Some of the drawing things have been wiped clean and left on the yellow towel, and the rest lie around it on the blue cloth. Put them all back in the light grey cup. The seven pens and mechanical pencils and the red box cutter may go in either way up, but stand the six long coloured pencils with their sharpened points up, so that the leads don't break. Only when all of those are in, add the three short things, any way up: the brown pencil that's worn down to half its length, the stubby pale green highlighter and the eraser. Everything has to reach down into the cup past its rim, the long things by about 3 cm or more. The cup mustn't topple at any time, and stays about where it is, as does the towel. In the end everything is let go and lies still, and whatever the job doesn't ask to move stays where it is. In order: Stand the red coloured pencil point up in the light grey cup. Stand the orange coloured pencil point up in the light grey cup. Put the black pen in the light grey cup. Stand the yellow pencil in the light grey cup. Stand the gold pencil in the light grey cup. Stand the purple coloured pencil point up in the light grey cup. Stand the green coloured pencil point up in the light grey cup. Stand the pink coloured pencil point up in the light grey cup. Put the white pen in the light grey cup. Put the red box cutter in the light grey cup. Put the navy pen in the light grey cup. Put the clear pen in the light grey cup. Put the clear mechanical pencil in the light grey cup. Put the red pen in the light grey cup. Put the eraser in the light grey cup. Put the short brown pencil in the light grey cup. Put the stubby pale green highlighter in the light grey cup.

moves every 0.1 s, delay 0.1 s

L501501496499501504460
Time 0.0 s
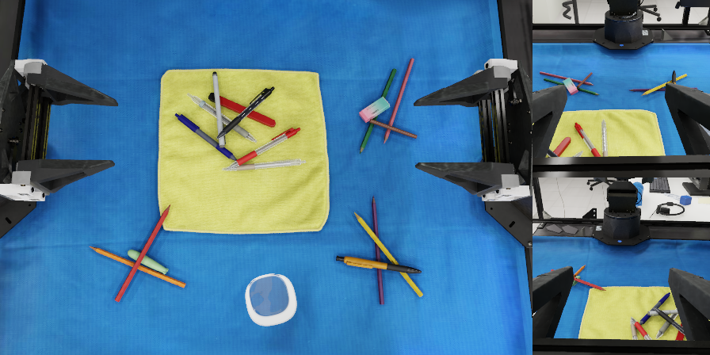C577 R547624290400500500500497600067 L461627291600507500500499400067

L501502492498503508460
L502509487492503519473
L502514483487503529492
L502525482484501536500
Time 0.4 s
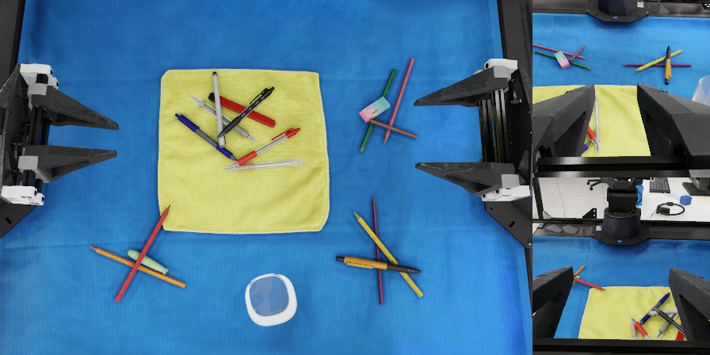C577 R547624290400500500500497600067 L461632289596528497500490401027

L501532483483499539500
L501536484483496540500
L501537484482494540500
L501538484483492539500
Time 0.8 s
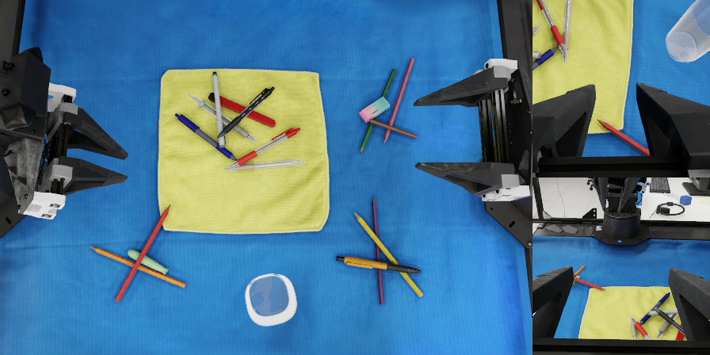C577 R547624290400500500500497600067 L461647284571569490515471405027

L501539485483490539500
L501539487484487539500
L501540489484484538500
L501540489485481538500
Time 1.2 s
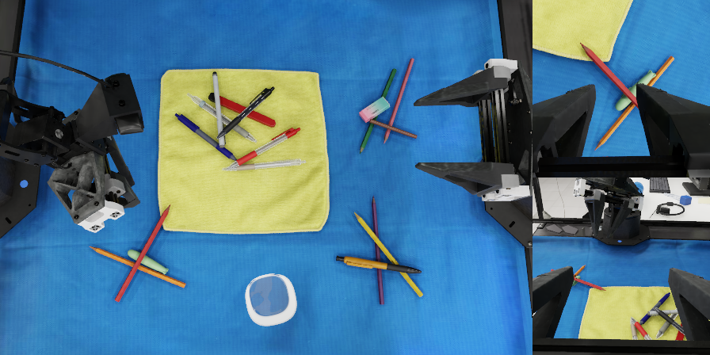C577 R547624290400500500500497600067 L460664279532593481545467417027

L502540489485479537500
L502540489486476536500
L502539490487473535500
L502534491490476529500
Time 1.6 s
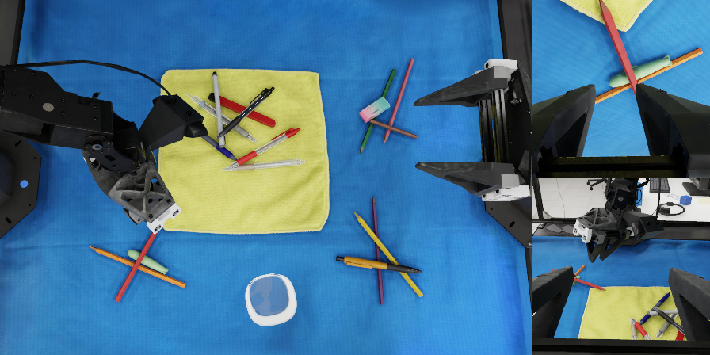C577 R547624290400500500500497600067 L460681276495595468579484440027

L503529493493481523500
L503520495496488514500
L503512496497494508500
L503503497498498503500
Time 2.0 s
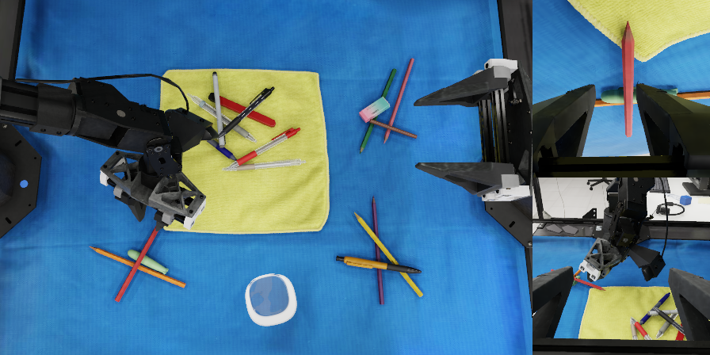C577 R547624290400500500500497600067 L459691274480590460590500455027

L503497498
L503494499
L503494499
L503494499
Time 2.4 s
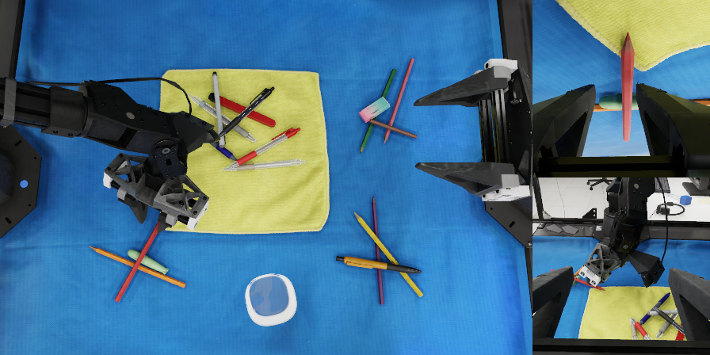C577 R547624290400500500500497600067 L460692274479589459590501456027

L503494499
L503494500
L502495500
L502496500
L500498500
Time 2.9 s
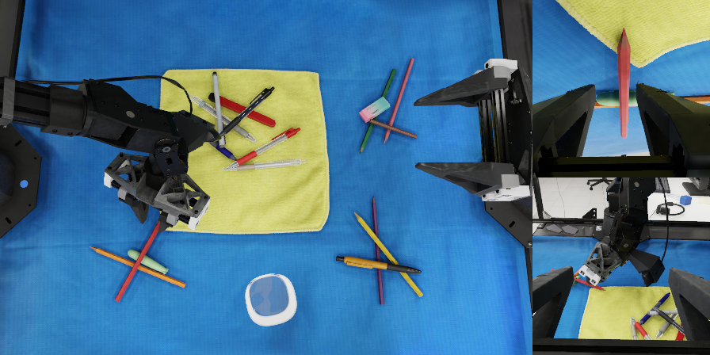C577 R547624290400500500500497600067 L460691274480589459590500456027

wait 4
L500501498
L500503497
L499507493
L498512489
L496517486
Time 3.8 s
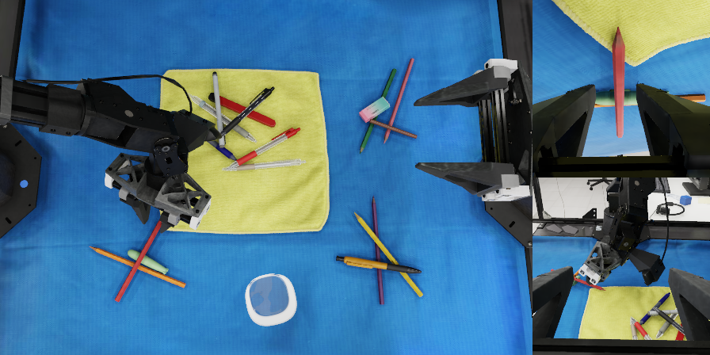C577 R547624290400500500500497600067 L462691273482589459590498458027

L491522484
L490522488
L490520491
L491516494
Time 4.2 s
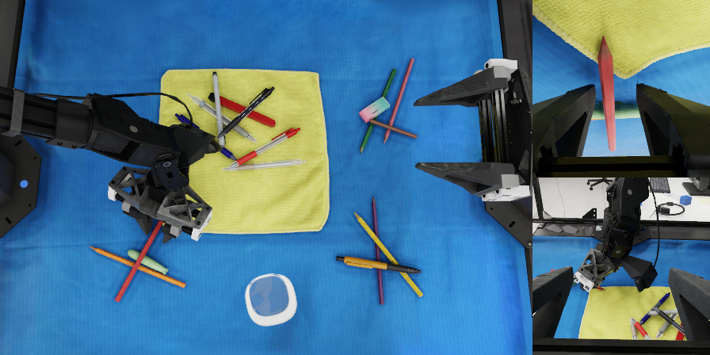C577 R547624290400500500500497600067 L461696270483589459591498458027

L492512495
L493509496
L493507497
L493506497
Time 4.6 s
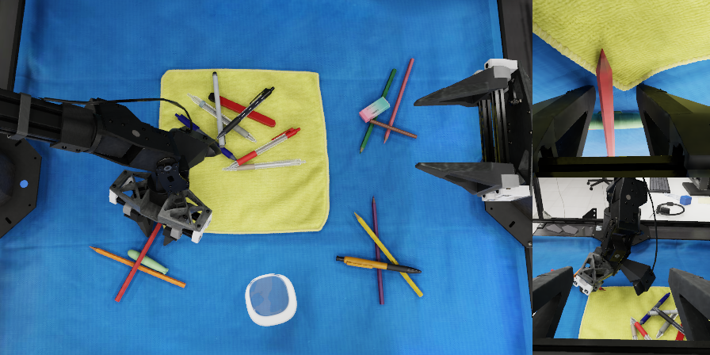C577 R547624290400500500500497600067 L461698269483589459591498458027

L493506497
L493506497
L493506497
L493506497
L493506497
L493506497500501502473
L493506496500501502473
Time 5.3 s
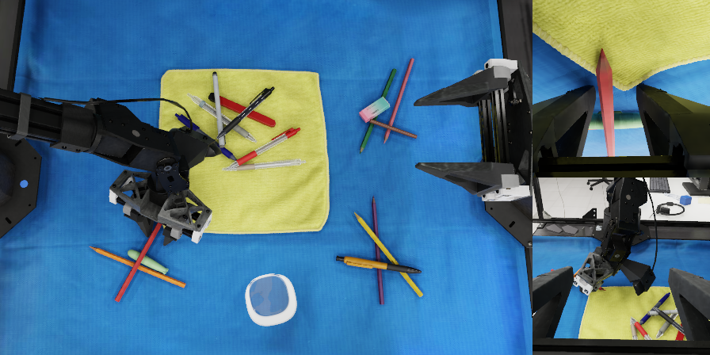C577 R547624290400500500500497600067 L461698269483589458591498458014

L493506497500501502486
L494506497
L494506497
L494506498
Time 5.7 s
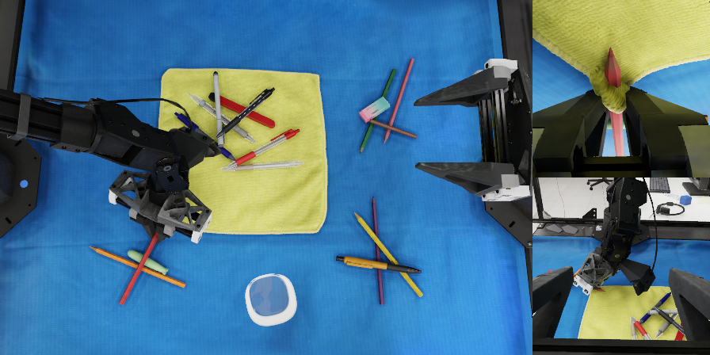C577 R547624290400500500500497600067 L461698269483589458591498458005

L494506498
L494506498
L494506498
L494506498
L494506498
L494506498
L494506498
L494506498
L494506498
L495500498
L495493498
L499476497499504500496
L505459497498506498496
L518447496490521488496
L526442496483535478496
